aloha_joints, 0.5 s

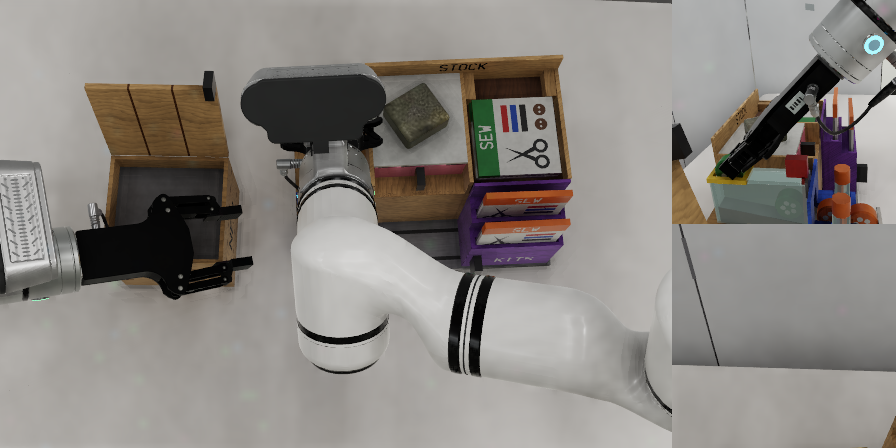R joints 81 112 -146 -67 26 69 90, 499 31 144, 70 6 -71, 9 -100 0, 14. L joints -20 -95 102 50 -121 -72 111, 371 115 138, 27 -89 -37, -96 -27 -7, 41. Camera 165 10 905, 28 1 -96, 5 -100 0
[-0.349, -1.653, 1.772, 0.873, -2.106, -1.250, 1.945, 0.66, 1.412, 1.956, -2.555, -1.170, 0.454, 1.199, 1.577, 0.23]

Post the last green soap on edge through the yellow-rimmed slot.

[-0.375, -1.543, 1.765, 0.977, -2.108, -1.224, 1.727, 0.00, 1.412, 1.952, -2.555, -1.173, 0.455, 1.199, 1.577, 0.47]
